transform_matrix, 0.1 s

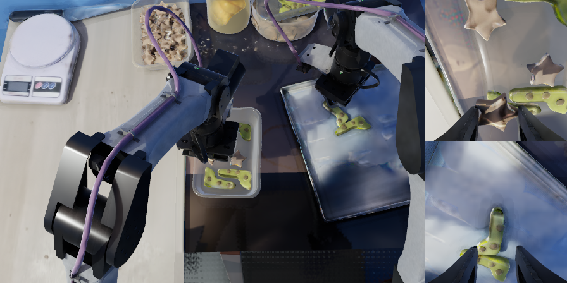R 409 -242 57, 0 1 -100, 66 -75 0, 31. L 330 25 58, -2 2 -100, -33 -94 -1, 31. Camera -1 8 860, 41 1 -91, -14 -99 -8
right matrix: 0.750 0.662 0.001 0.409 0.662 -0.750 0.006 -0.242 0.005 -0.004 -1.000 0.057; gripper: 0.031
left matrix: 0.944 -0.328 -0.024 0.330 -0.328 -0.945 0.017 0.025 -0.028 -0.008 -1.000 0.058; gripper: 0.031

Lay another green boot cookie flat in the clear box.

right matrix: 0.769 0.640 -0.006 0.408 0.640 -0.769 0.006 -0.243 -0.001 -0.008 -1.000 0.038
left matrix: 0.958 -0.286 -0.008 0.331 -0.286 -0.958 0.010 0.021 -0.011 -0.007 -1.000 0.036; gripper: 0.028
